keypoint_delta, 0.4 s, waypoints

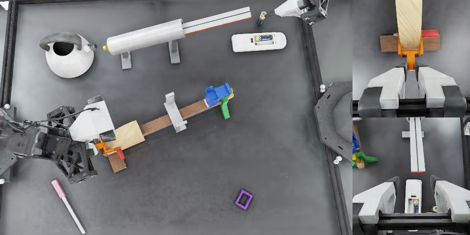R 198 591 416, -73 68 -5, -12 -6 99, 47. L -187 695 119, 23 97 10, 39 1 -92, 12. Camera 782, 0 97 26, 100 0 0

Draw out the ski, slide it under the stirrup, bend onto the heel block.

R499508504500498492500502501 L500500500498500504502500496
